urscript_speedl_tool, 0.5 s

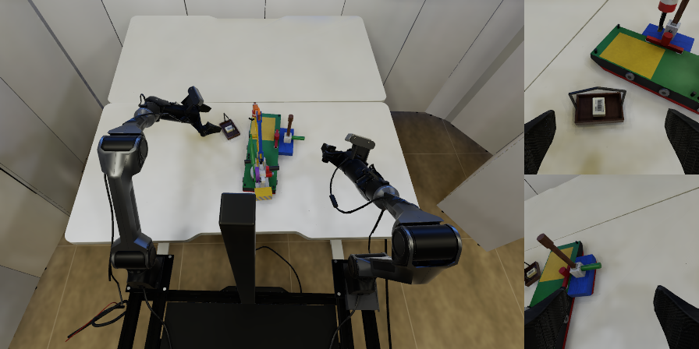R 251 785 541, -17 51 84, 93 36 -3, 77. L -160 850 715, 73 60 33, 43 -3 -90, 99. Camera 968, 2 87 50, 100 -2 0

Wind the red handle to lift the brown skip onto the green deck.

speedl(in_tool([-0.072, 0.039, 0.008, -0.50, -0.47, 0.88]), a=5) # right
rq_move(131) # right
speedl(in_tool([0.007, 0.001, -0.012, 0.02, 0.06, 0.01]), a=5) # left
rq_move(0) # left
